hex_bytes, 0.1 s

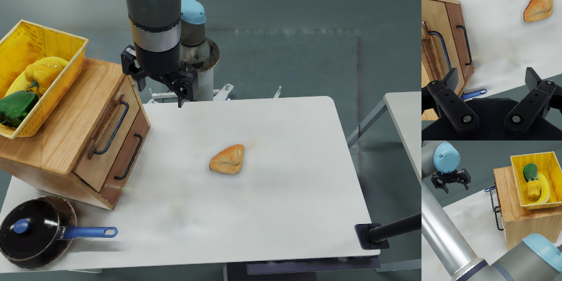R -108 463 354, -12 99 4, 91 13 -38, 88. Camera 887, -1 88 47, 100 1 0

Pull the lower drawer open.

7608059F68BF7F77E6013
